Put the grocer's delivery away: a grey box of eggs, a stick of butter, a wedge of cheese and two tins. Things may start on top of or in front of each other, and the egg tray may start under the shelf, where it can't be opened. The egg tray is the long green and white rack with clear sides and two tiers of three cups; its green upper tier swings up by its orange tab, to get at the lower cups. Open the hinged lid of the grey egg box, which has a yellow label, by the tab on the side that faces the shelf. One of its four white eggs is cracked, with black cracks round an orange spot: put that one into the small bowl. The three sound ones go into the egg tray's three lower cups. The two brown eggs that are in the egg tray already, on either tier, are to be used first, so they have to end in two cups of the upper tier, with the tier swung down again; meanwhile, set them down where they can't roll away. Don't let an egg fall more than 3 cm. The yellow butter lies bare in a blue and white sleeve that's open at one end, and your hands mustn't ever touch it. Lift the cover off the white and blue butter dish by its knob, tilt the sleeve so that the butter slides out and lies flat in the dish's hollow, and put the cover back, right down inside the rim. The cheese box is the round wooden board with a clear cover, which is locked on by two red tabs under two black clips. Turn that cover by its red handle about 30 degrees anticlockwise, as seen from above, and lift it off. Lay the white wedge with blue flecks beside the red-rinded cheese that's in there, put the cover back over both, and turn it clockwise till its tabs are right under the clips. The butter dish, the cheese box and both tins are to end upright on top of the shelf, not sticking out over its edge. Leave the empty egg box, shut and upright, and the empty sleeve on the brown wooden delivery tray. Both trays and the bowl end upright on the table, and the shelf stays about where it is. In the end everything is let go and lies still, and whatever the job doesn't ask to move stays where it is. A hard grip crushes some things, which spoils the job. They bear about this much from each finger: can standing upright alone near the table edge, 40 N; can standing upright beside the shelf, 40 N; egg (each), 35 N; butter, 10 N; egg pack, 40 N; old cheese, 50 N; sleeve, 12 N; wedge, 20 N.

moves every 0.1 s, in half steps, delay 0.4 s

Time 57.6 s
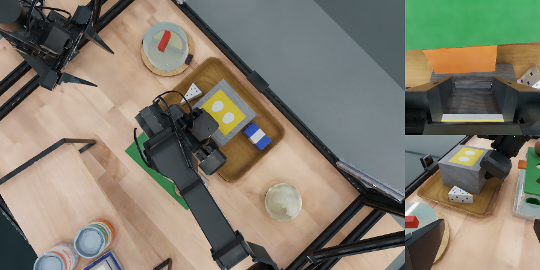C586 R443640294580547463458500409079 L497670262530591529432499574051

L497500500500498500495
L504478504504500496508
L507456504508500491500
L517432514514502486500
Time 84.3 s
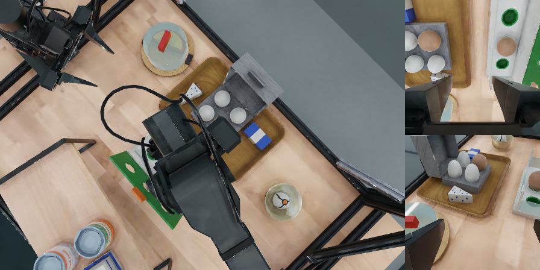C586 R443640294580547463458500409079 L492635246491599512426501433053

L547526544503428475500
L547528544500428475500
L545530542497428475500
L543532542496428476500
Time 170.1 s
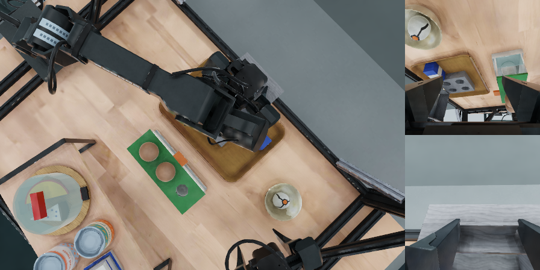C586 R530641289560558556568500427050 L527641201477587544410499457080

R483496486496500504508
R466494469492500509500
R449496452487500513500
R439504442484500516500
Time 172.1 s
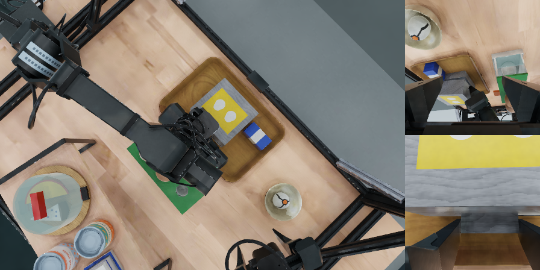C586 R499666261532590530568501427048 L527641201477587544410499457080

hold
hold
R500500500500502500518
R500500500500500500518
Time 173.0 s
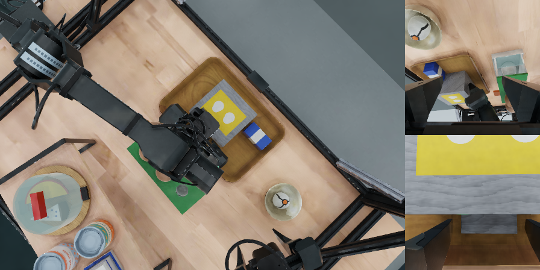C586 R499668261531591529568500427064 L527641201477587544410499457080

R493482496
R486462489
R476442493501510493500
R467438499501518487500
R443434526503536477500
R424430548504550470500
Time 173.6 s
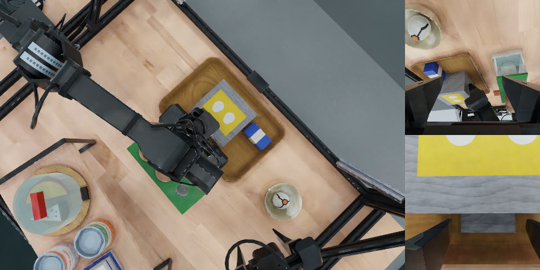C586 R498666260531591529568500427065 L527641201477587544410499457080

R410442562507558465500
R404456568508560463500
R401472574508560463515
R403478572506562463515
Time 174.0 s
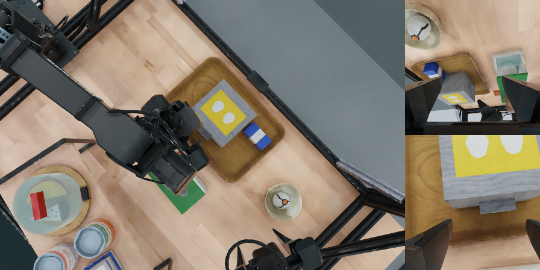C586 R489653263545586523554494416065 L527641201477587544410499457080

R401482571506562463509
R398484571506560463500
R407492562507554467500
R418496551507548473500
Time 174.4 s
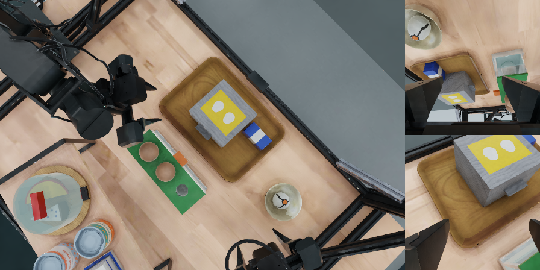C586 R469644276571571502513490401074 L527641201477587544410499457080

R439500533507536482500
R456502518506526489500
R479502510501510496500
R493500504
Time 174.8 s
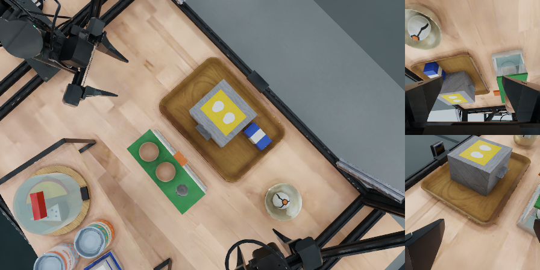C586 R450641290581553474472496404079 L527641201477587544410499457080

hold
hold
hold
hold
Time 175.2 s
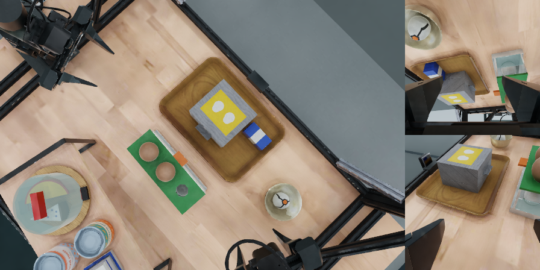C586 R442640294580547463457500410079 L527641201477587544410499457080

hold
hold
hold
hold
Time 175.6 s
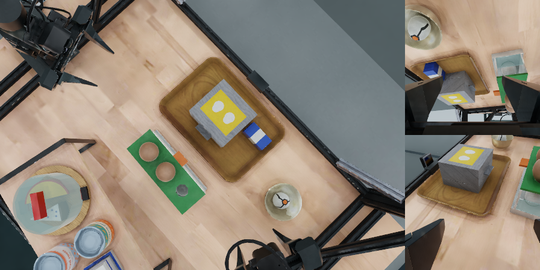C586 R442640294580547463458500409079 L527641201477587544410499457080

hold
hold
hold
hold
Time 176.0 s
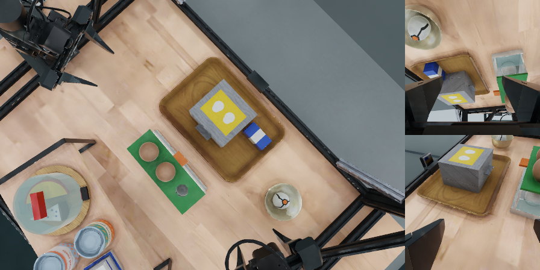C586 R442640294580547463458500409079 L527641201477587544410499457080

hold
hold
hold
hold
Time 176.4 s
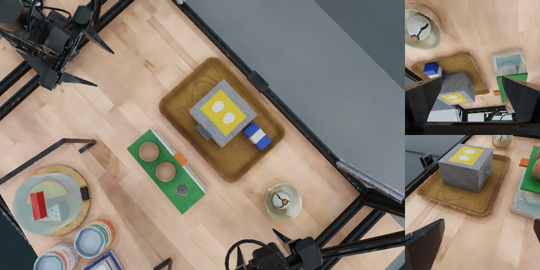C586 R442640294580547463458500409079 L527641201477587544410499457080

done
